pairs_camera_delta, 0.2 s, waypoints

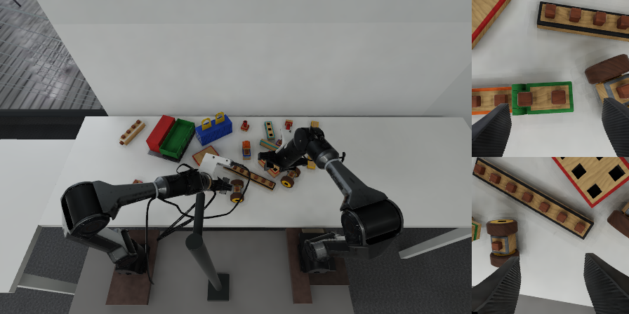R 131 36 845, -28 39 88, 96 13 25, 51. L -76 91 890, 21 10 97, 95 22 -22, 72. Camera 889, 0 -54 -84

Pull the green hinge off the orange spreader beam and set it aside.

R: position x=+0 y=+0 z=+0 | L: position x=-11 y=+0 z=+2 rotation rx=+0.0 ry=-3.2 rz=+1.5 grip=+1
